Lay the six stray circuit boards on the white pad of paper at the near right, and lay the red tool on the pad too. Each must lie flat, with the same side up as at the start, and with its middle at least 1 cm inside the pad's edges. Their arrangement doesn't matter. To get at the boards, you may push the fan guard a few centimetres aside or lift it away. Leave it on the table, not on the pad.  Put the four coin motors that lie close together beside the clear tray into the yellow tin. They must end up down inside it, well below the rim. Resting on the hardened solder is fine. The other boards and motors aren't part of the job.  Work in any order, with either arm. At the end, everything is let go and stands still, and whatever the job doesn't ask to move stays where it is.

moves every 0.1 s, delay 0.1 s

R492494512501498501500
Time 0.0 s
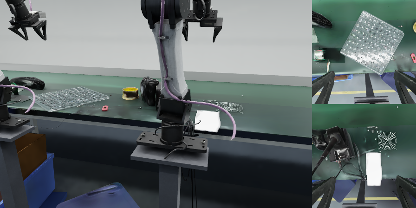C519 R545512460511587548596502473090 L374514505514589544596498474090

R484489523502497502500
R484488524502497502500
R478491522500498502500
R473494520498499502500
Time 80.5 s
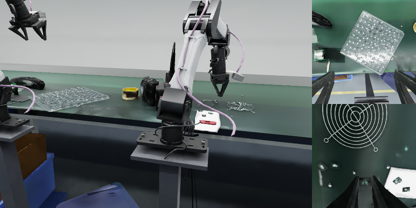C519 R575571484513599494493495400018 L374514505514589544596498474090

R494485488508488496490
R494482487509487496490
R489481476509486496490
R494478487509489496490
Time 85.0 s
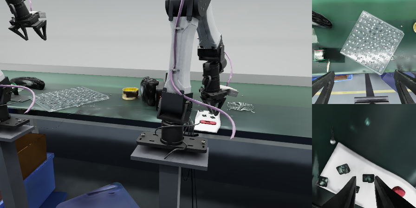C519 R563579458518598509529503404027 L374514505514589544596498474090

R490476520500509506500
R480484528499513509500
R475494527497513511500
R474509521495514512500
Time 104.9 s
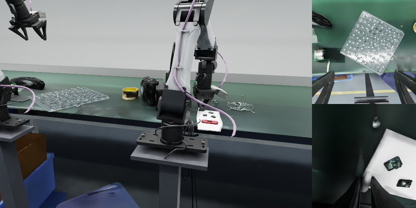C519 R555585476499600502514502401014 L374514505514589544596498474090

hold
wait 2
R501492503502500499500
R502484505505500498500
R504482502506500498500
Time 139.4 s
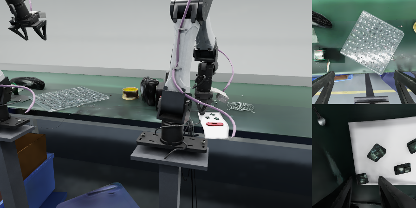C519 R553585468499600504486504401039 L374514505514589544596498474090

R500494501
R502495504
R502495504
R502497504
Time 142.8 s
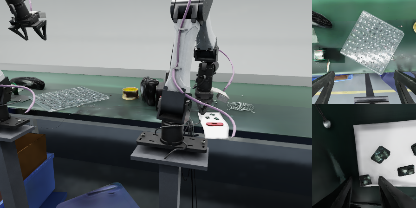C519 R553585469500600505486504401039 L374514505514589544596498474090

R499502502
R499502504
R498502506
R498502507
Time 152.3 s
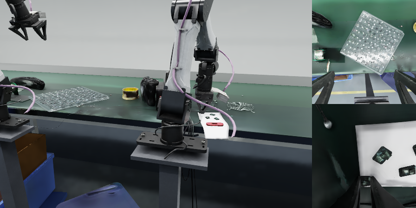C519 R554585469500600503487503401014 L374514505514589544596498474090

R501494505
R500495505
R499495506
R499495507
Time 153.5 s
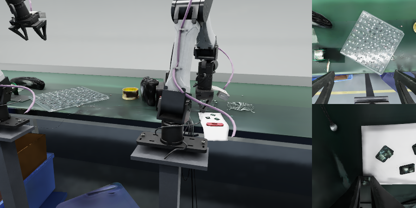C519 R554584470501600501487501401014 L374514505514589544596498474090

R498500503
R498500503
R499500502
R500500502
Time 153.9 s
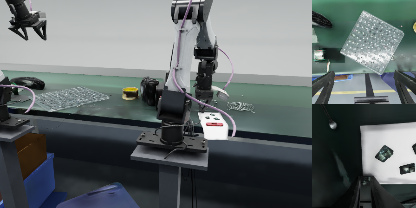C519 R554584470500600502486502401014 L374514505514589544596498474090

hold
hold
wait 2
R501501502
R500501503
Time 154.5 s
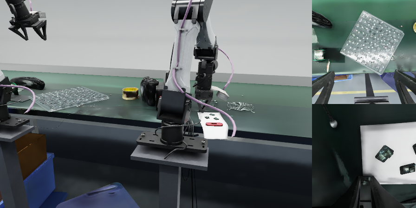C519 R554584470500600502486502401014 L374514505514589544596498474090

R500501504
R499501505
R499500506
R499499507
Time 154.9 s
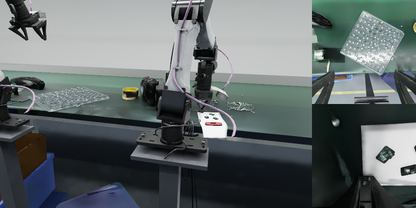C519 R553584472500600502487502401014 L374514505514589544596498474090

R500499507
R500499506
R499500504
R498500503
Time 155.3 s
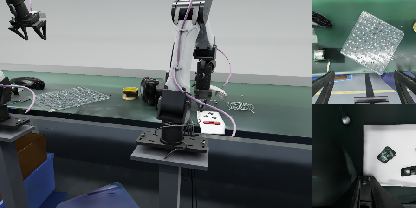C519 R553584474500600503487503401014 L374514505514589544596498474090

R498500503
R498500502
hold
R499500498
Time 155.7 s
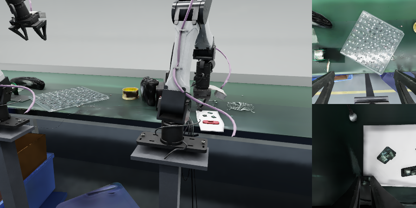C519 R553584476500600504487504401014 L374514505514589544596498474090

R500500497
R500500497
R500500497
R500500497
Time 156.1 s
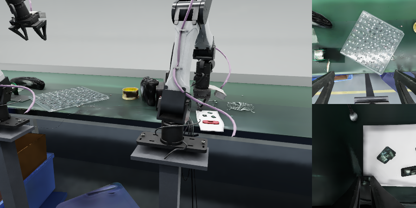C519 R553584476500600504487504401014 L374514505514589544596498474090

R500500497
R500500497
R500500498
hold
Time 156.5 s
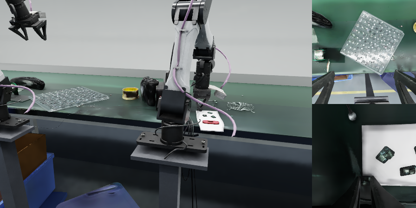C519 R553584476500600503486503401014 L374514505514589544596498474090

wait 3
R501495501501500499500
R502490502503500499500
R502485502504500498500
R503481503506500497500
R502481503506500497500
R502484503505500498500
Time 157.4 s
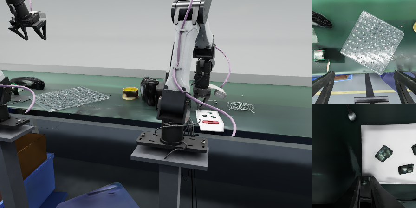C519 R553582476501600504486504401014 L374514505514589544596498474090

R501490501503500498500
R501493500
R501493500
R501493500
R501494500
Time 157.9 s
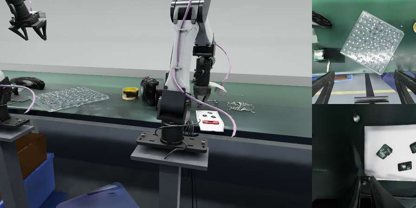C519 R553580476502600506486506401014 L374514505514589544596498474090

R501496499
hold
R500502498
hold
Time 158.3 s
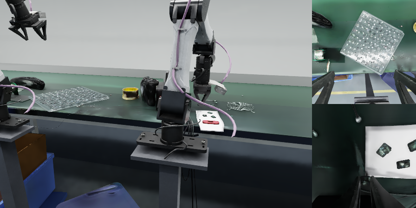C519 R553579476502600507487507401014 L374514505514589544596498474090

hold
hold
hold
hold
hold
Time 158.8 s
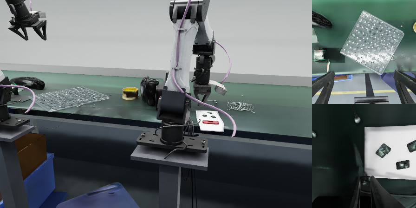C519 R553579476503600507487508401014 L374514505514589544596498474090

hold
R502497495501500500500
R504493490502500500500
R506493486
R507494486
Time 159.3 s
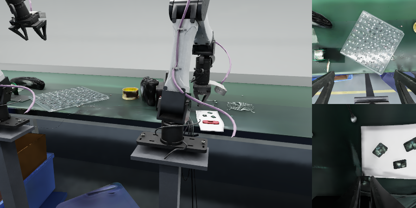C519 R553578474503600508486508401014 L374514505514589544596498474090

R505501490500499500500
R502506494499498501500
R500509497498498502500
R500511497497498502500
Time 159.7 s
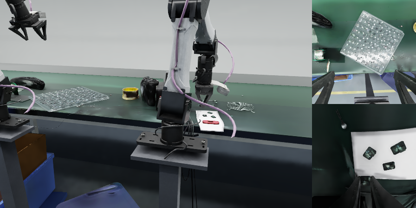C519 R554578471503600508486508401014 L374514505514589544596498474090

R499513496496498503500
R499516495495498503500
R498517495495499503500
R499514496496499503500
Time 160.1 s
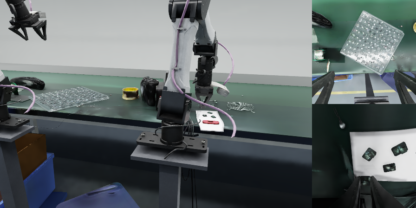C519 R554580471502600506486506401014 L374514505514589544596498474090

R499512496496499503500
R499512496496499503500
R499510496497499502500
R500509497497499502500
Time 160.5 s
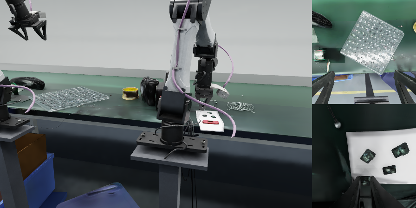C519 R554581470502600505486505401014 L374514505514589544596498474090

R500508497498499502500
R500508497498499502500
R500507497498499502500
R500507497498499502500
R499507497498499502500
R499504498
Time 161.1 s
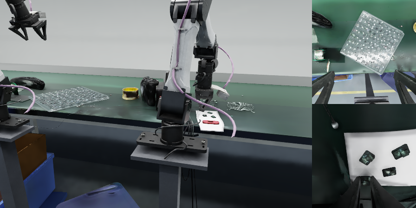C519 R554583470501600503486503401014 L374514505514589544596498474090

R499502500
hold
hold
hold
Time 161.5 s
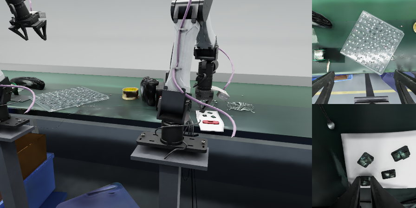C519 R554584469500600502487502401014 L374514505514589544596498474090

hold
hold
hold
hold
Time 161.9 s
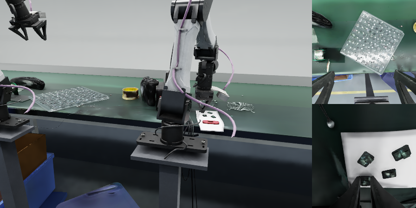C519 R554584469500600503487503401014 L374514505514589544596498474090

R500499500500500500514
R500499500500500500509
R500499500500500500505
hold
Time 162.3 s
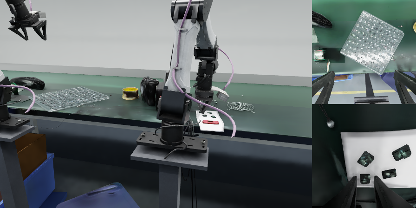C519 R553584469500600503487503401024 L374514505514589544596498474090

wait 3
R502491503503500498500
R503482506506500497500
R504473507505496497500
R505464508505491497500
R508464512504484497500
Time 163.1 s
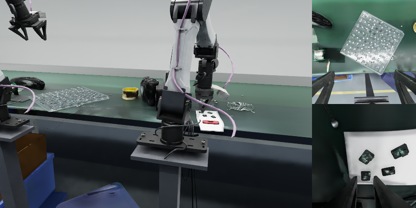C519 R554581470500600504489504401024 L374514505514589544596498474090

R509468514503479497500
R511476516501475497500
R511483517500473497500
R513491519499472498500
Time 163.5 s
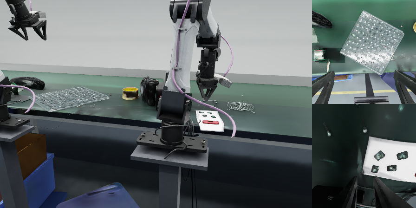C519 R557571476503600508508508401024 L374514505514589544596498474090

R513497518498472498500
R514499519498472498500
R514498520499471498500
R514498521499471497500
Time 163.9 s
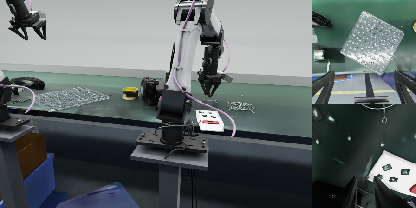C519 R563570483502600508537506407024 L374514505514589544596498474090

R514499521499471497500
R513499521499471498505
R514500521499471498505
R515500521499471497500
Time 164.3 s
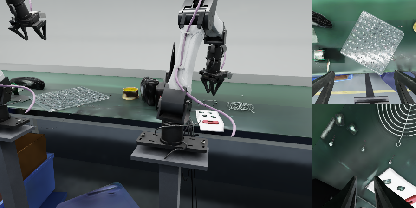C519 R567570490503600508560505420028 L374514505514589544596498474090

R514500521499471497500
R513501521499471498500
R514502521499471498500
R514505519499471498500
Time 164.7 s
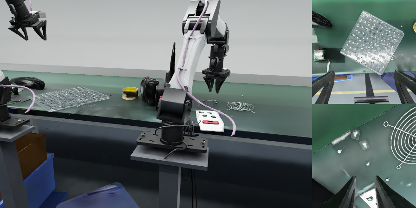C519 R573570498503600509580503440028 L374514505514589544596498474090

R513508518499471498500
R510512516498472498500
R508513514499474498500
R505512511499479499500
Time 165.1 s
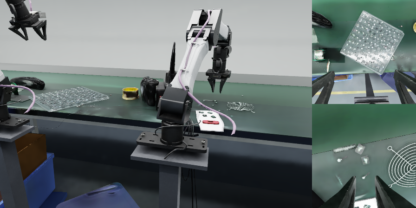C519 R577573504503600509593500463028 L374514505514589544596498474090

R503512507499485499500
R502510505500490499500
R501510504501493499500
R501511504501495499500
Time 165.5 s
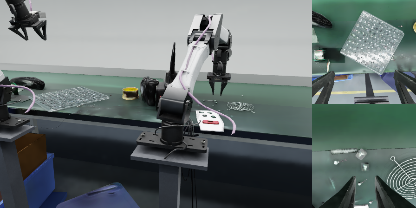C519 R577576505503600507596500474028 L374514505514589544596498474090

R501514503501496500500
R501515504501497500500
R501514504
R501512503
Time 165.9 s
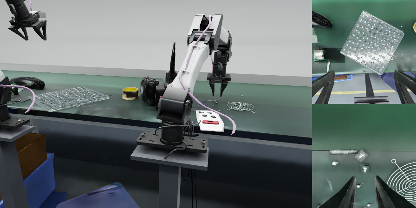C519 R578578505503600508597499477028 L374514505514589544596498474090

R501510502
R500508502
R500508501
R500508501
